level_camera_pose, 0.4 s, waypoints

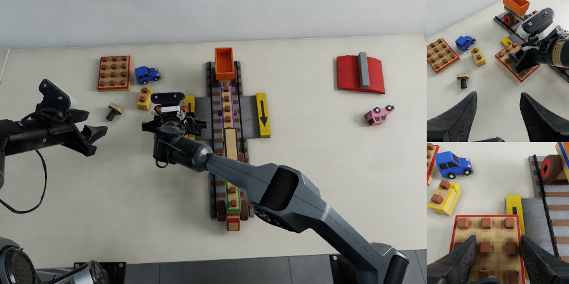R -103 763 442, -2 71 70, 100 0 4, 57. L -272 618 343, 45 71 55, 77 0 -63, 57. Camera 827, 0 90 43, 100 0 0
R474691360498571570600500504057 L432654336545571555577500437057

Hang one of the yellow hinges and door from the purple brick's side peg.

R474690361497571571600500505054 L432654336545571555577501436059
